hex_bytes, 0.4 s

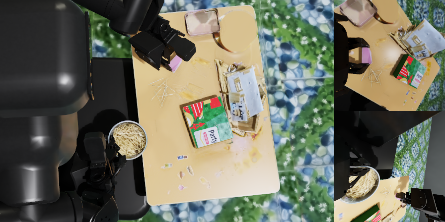R -170 1250 116, 0 75 67, 99 -10 11, 7. L 24 1288 374, 32 91 -27, -65 1 -76, 50. Camera 1331, 0 99 16, 100 0 0

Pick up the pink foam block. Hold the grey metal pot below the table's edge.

8E8651B31803804801FFF89188E84997C8464DD8C3
